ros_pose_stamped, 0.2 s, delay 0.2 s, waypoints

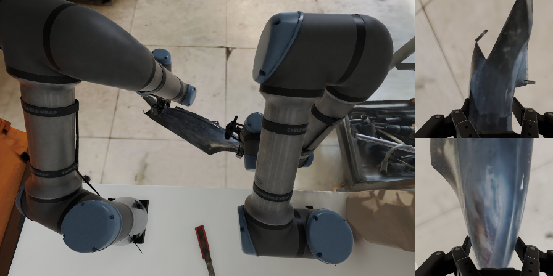R 327 -149 70, 0 0 -100, 91 -41 0, 71. L 490 238 93, -29 13 -95, 86 -39 -32, 69. Camera 56 4 1019, 31 2 -95, 4 -100 0
right_pose: {position: {x: 0.3269, y: -0.1491, z: 0.0703}, orientation: {x: -0.839, y: -0.544, z: 0.000, w: 0.001}}
right_gripper: {position: 0.0710}
left_pose: {position: {x: 0.4897, y: 0.2381, z: 0.0932}, orientation: {x: -0.830, y: -0.534, z: 0.089, w: 0.133}}
left_gripper: {position: 0.0690}

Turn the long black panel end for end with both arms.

right_pose: {position: {x: 0.3235, y: -0.1427, z: 0.0701}, orientation: {x: -0.855, y: -0.518, z: 0.000, w: 0.001}}
right_gripper: {position: 0.0306}
left_pose: {position: {x: 0.5118, y: 0.2320, z: 0.0932}, orientation: {x: -0.846, y: -0.509, z: 0.081, w: 0.135}}
left_gripper: {position: 0.0302}
